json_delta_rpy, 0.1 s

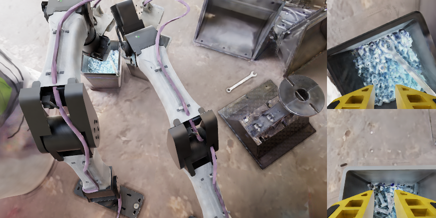R 467 237 148, 70 12 -71, 5 -99 -11, 21. L 354 352 150, 25 8 -96, 2 -100 -7, 21. Camera 17 30 785, 35 11 -93, 37 -93 3

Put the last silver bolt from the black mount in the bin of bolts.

{"right": {"position": {"x": -8.0, "y": -19.4, "z": 3.9}, "rotation": {"roll": -0.6, "pitch": 0.5, "yaw": -0.2}, "grip": 0.23}, "left": {"position": {"x": 0.5, "y": -1.6, "z": 0.9}, "rotation": {"roll": -0.3, "pitch": -0.3, "yaw": -0.9}, "grip": 0.23}}
